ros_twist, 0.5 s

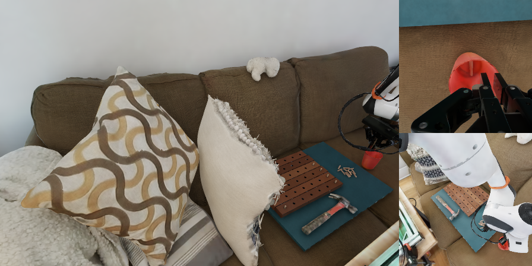R 454 -460 131, 2 -3 -100, 100 2 2, 13. Camera 1 733 880, 70 -37 -60, -43 -90 5

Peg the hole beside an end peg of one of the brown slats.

twist: {linear: {x: 0.011, y: 0.135, z: -0.008}, angular: {x: -0.13, y: 0.00, z: 0.00}}
gripper: {position: 0.013}
